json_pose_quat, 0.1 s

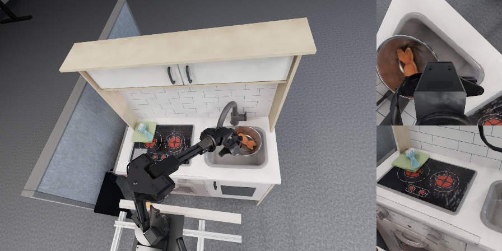R 289 -242 65, 10 -12 -99, -66 74 -15, 5. Camera 9 -250 746, 47 24 -85, 14 -97 -19
{"arm": {"position": [0.289, -0.242, 0.065], "rotation": [0.025, -0.354, 0.932, -0.072], "gripper": 0.005}}

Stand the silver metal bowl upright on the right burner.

{"arm": {"position": [0.274, -0.236, 0.069], "rotation": [0.027, -0.361, 0.929, -0.073], "gripper": 0.000}}
